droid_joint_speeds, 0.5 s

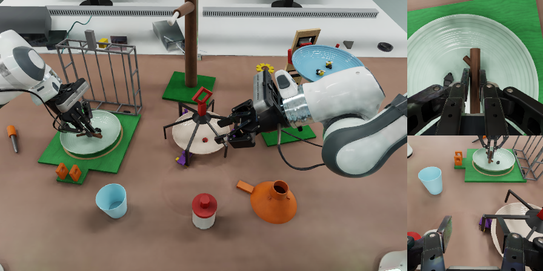R joints -42 31 81 -157 -26 203 -26, 312 -64 219, 14 80 -58, 99 -16 1, 52. L joints -10 15 -4 -136 -42 142 132, 453 355 54, -13 -41 -90, -95 32 -2, 12. Camera -134 6 728, 65 -4 -76, -2 -100 3

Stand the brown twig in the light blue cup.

[0.00, 0.00, 0.00, 0.00, 0.00, 0.00, 0.00, 0.38, -0.13, -0.30, -0.06, -0.15, 0.39, -0.08, -1.11, 1.00]
